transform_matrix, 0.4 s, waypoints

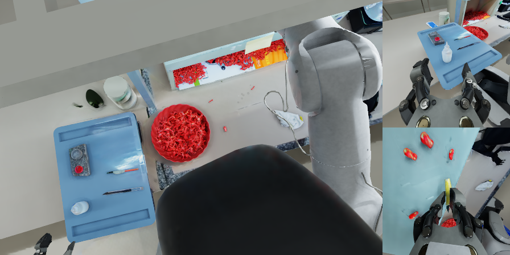R 530 -447 312, 10 -39 -91, -97 -25 1, 9. L 158 489 217, 75 -61 -26, -63 -78 0, 74. Camera 192 16 1040, 17 -7 -98, -39 -92 0
right matrix: 0.230 -0.969 0.095 0.530 -0.885 -0.249 -0.393 -0.447 0.405 0.006 -0.914 0.312; gripper: 0.009
left matrix: 0.201 -0.628 0.752 0.158 -0.162 -0.778 -0.607 0.489 0.966 0.000 -0.258 0.217; gripper: 0.074

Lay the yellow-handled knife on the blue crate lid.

right matrix: 0.628 -0.776 0.052 0.460 -0.750 -0.622 -0.223 -0.349 0.205 0.101 -0.973 0.318; gripper: 0.000
left matrix: 0.199 -0.628 0.752 0.158 -0.161 -0.778 -0.607 0.489 0.967 0.000 -0.256 0.217; gripper: 0.075
